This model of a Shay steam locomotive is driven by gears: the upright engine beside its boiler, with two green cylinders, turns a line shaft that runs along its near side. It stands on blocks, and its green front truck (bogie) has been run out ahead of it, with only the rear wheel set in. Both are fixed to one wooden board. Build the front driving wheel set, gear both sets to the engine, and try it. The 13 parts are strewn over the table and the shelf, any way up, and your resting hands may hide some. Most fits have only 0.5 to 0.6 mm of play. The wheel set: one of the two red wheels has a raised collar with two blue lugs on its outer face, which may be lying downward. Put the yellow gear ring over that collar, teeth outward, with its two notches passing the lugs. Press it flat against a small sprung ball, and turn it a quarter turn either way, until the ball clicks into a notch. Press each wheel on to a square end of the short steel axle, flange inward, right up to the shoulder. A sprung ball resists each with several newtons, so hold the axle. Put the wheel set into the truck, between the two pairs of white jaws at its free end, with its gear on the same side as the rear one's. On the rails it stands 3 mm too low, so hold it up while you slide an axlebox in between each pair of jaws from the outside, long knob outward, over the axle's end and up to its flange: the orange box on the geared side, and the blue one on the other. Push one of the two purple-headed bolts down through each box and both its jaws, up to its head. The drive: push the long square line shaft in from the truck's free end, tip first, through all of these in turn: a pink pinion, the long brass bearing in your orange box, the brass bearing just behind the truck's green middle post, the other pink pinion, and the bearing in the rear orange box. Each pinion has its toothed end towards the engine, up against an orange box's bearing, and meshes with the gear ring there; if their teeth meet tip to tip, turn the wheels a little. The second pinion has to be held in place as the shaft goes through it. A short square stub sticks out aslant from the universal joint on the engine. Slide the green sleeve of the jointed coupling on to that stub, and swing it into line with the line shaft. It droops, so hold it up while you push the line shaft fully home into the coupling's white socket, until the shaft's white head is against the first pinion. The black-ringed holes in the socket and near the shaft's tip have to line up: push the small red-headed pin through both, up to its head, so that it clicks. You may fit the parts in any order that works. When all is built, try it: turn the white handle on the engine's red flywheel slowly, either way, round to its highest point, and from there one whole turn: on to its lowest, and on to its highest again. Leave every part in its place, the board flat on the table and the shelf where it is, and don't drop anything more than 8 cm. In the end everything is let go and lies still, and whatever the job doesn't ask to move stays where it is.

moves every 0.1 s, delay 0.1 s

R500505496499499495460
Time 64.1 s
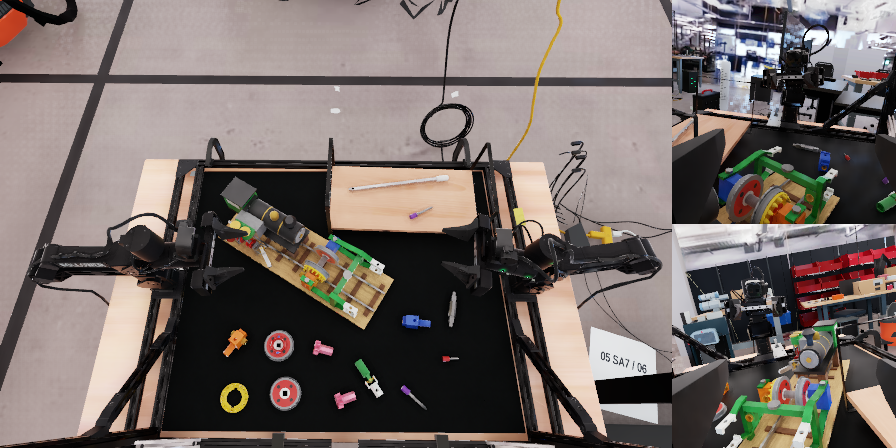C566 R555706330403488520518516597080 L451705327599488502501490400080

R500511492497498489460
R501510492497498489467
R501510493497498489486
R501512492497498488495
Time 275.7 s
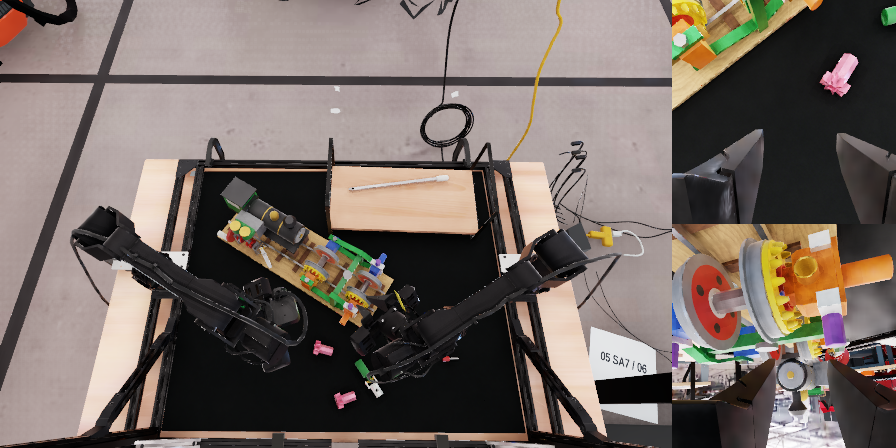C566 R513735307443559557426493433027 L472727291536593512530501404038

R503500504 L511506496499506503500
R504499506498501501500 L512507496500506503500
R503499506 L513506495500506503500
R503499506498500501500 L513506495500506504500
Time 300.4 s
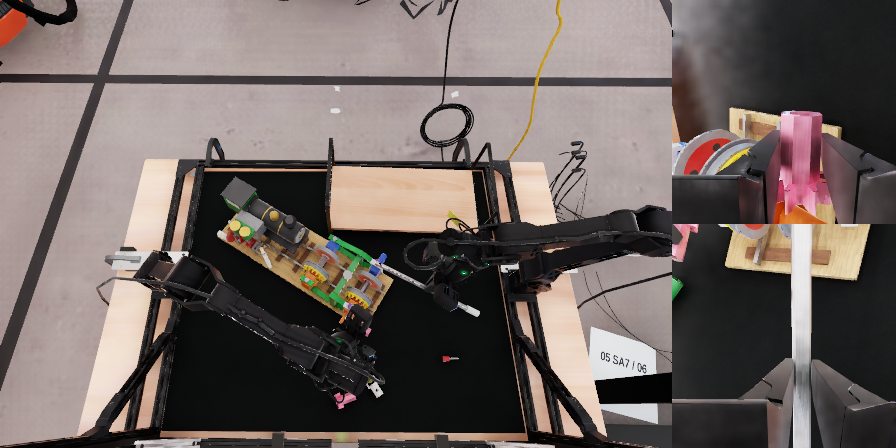C566 R551742315447583480527539588009 L516749294557570543461569439020

R503502484495501500492 L503502505
R502502485495501501492 L503502505502500500490
R502502486496502501492 L502502505
R502503487496502501492 L502503505501501500490
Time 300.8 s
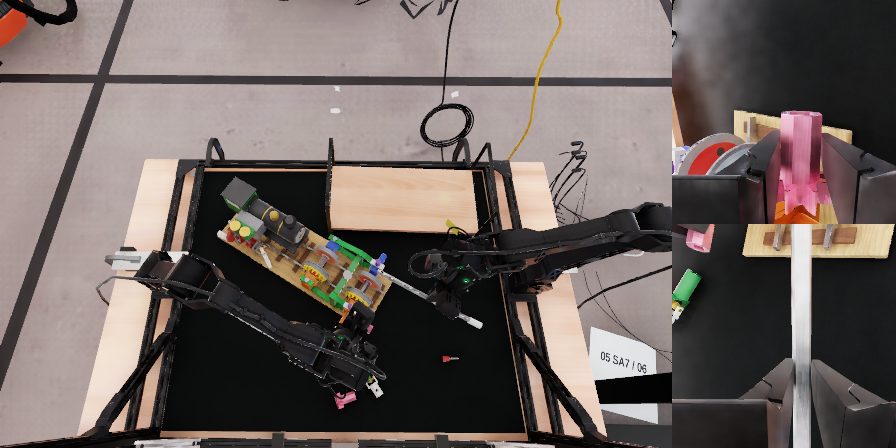C566 R552743309447581476528544585009 L517749295557569543462570439020

R503504488496502500492 L501503503
R503503486495501499492
R502503485495501499492
R502503485495501500492
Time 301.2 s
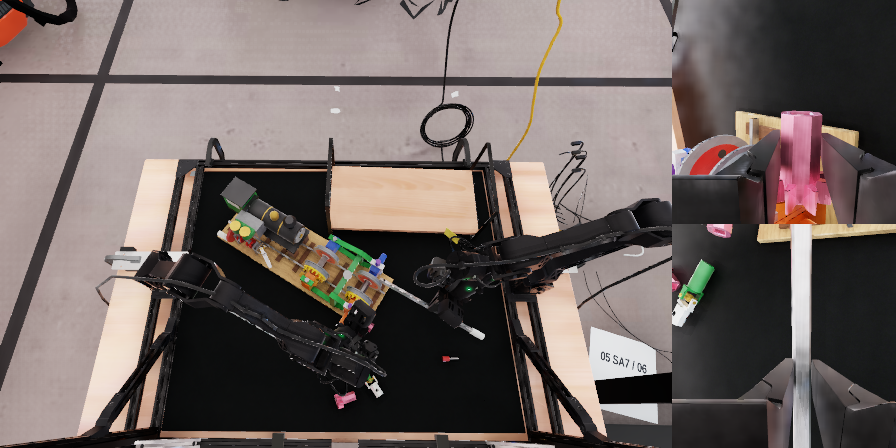C566 R553744303446579471530550581009 L518750296558569543461570440020

R502503485495501500492
R502503486495501500492
R503503486495501500492
R503504487496501500492
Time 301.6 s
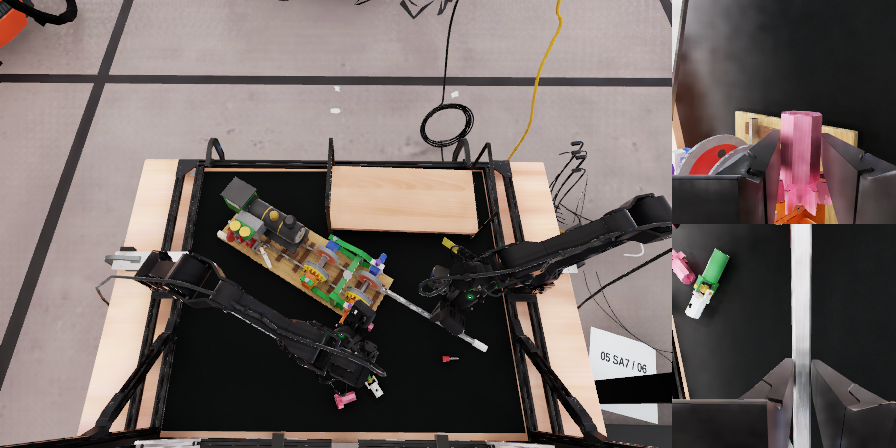C566 R554745298446577467531555578009 L518750296558569543461570440020

R502504487496501499492
R502504486495501499492
R503503485495501499492
R503503485495501499492
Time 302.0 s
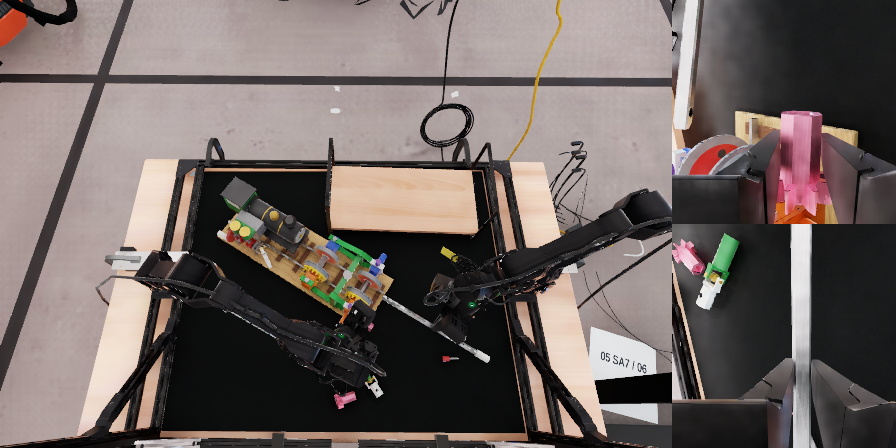C566 R555746291446575463533560573009 L518750296558569543461570440020

R502504486495501499492
R502504488496500499492
R502503489497500499492
R502503489497501499492
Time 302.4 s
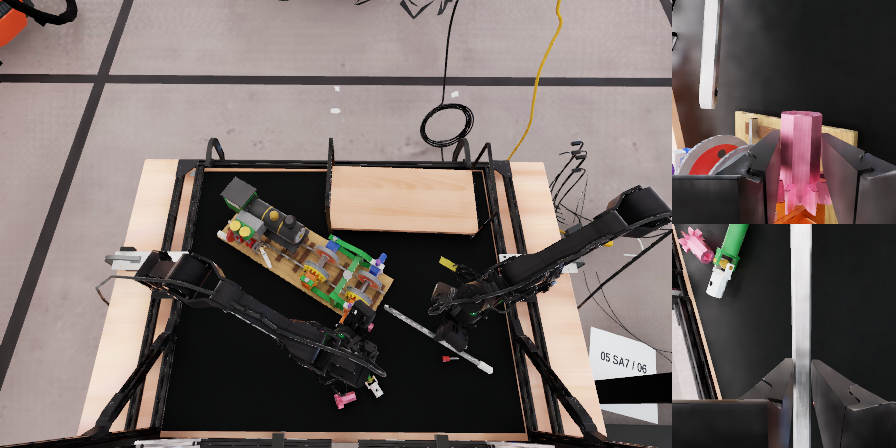C566 R555747287446574459534563570009 L518750296558569543461570440020

R502503490497501499492
R502502495
R500502496498500500492
R499503494497500499492
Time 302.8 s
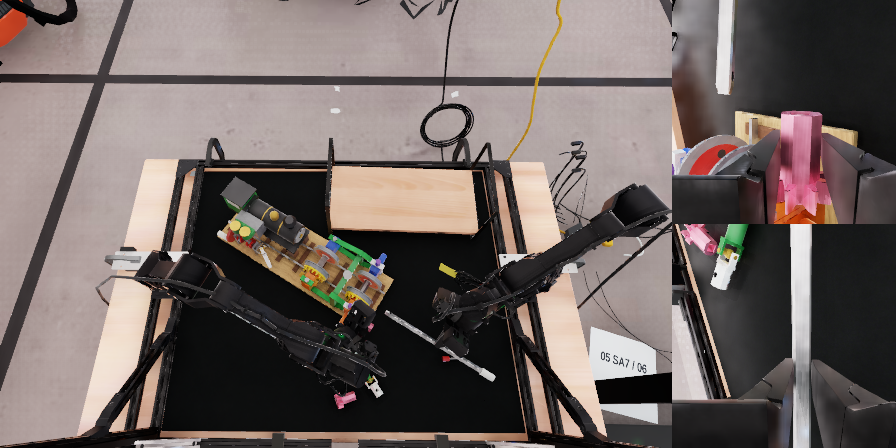C566 R556748284446573458535565567009 L518750296558569543461570440020

R499503493497500499492
R500502493497500499492
R500501494
R500502495498500499492
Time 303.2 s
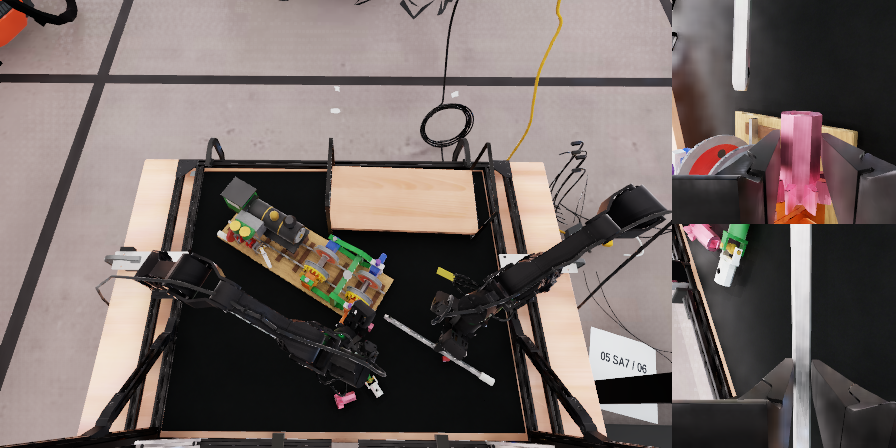C566 R555749281447572455536567565009 L518750296558569543461570440020

R500502496
R499501496498500500492
R499502495497500499492
R499501495
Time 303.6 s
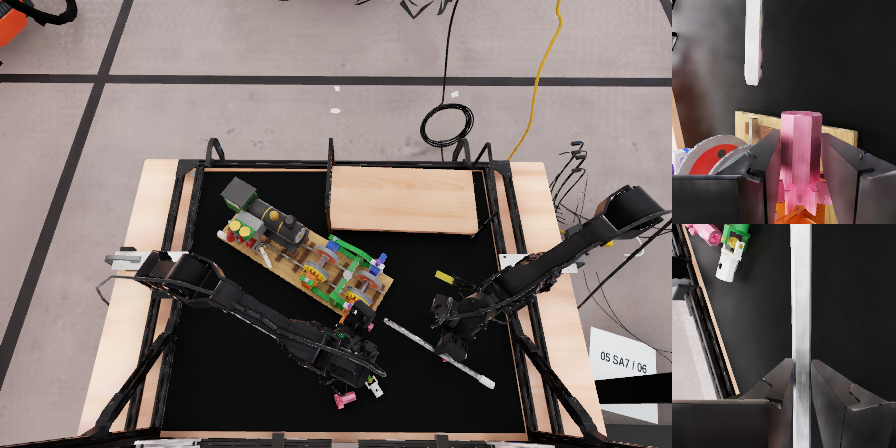C566 R555749279447571453536569563009 L518750296558569543461570440020

R500501495498501499492
R500502495
R499502496498500500492
R499501496498500500492
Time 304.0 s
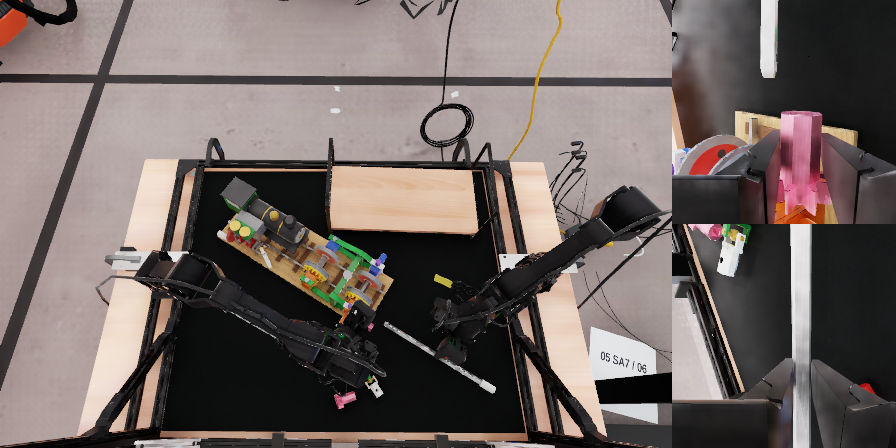C566 R555750277448570452537570561009 L518750296558569543461570440020

R499502496498500499492
R500501497
hold
hold
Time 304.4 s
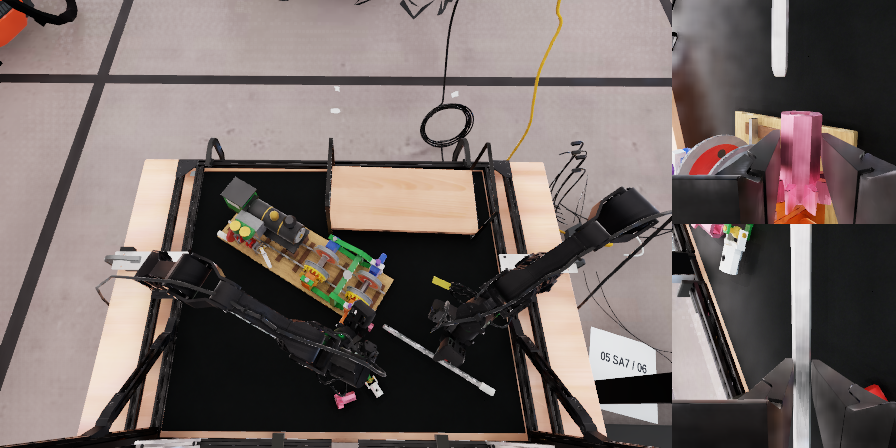C566 R555750276448570450538570560009 L518750296558569543461570440020

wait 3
L501501502499500501490
L502500503497500502490
L503501505497499502490
L502501503498500502490
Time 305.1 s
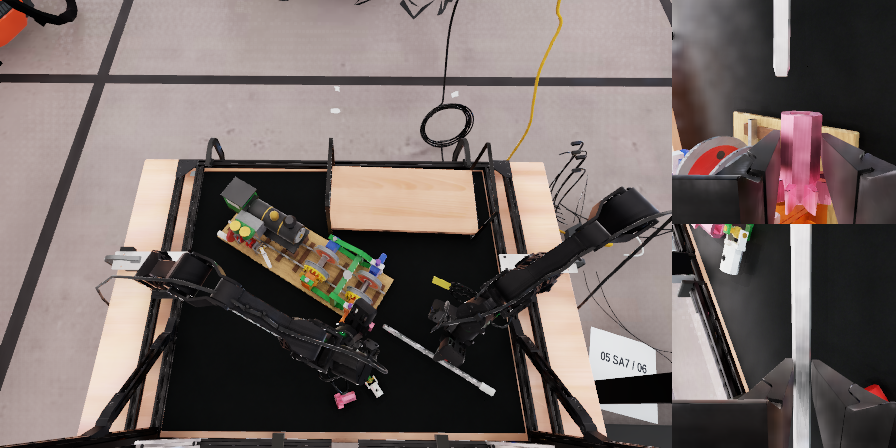C566 R555750276448570450538571560009 L518750297557571541460568438020

L502502503497500502490
L502502504497500502490
L503502505497499502490
L502502503497500502490
